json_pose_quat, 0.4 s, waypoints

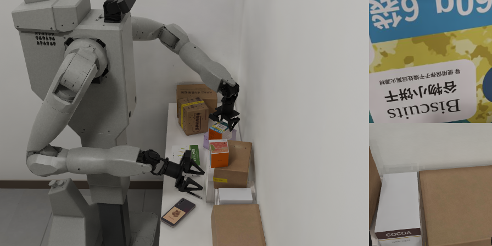R 443 -256 273, 93 -1 -36, -1 -100 -1, 89. L 534 250 185, -5 1 -100, -72 70 4, 71. Camera 505 -1542 1421, -8 82 -56, 100 10 0
{"right": {"position": [0.443, -0.256, 0.273], "rotation": [0.001, 0.824, -0.007, 0.567], "gripper": 0.089}, "left": {"position": [0.534, 0.250, 0.185], "rotation": [0.021, 0.389, -0.921, -0.014], "gripper": 0.071}}

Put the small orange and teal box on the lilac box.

{"left": {"position": [0.520, 0.339, 0.185], "rotation": [0.024, 0.545, -0.838, -0.015], "gripper": 0.065}}
